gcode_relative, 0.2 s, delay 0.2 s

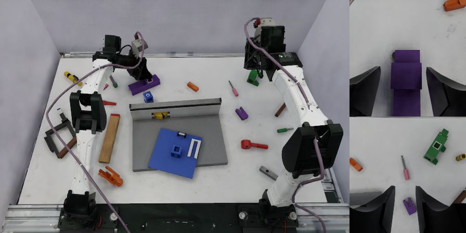R 487 -267 258, 80 2 -59, 2 -100 -1, 30. L 602 132 72, 34 -80 -49, -87 -47 18, 68. Camera -168 9 954, 52 0 -86, -1 -100 0

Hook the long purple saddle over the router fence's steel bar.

T1 G91 G1 X0.0 Y0.0 Z0.0 A0.0 B0.0 C0.0 S30.3
T2 G91 G1 X0.5 Y-2.6 Z-4.8 A0.0 B0.0 C-0.2 S66.6
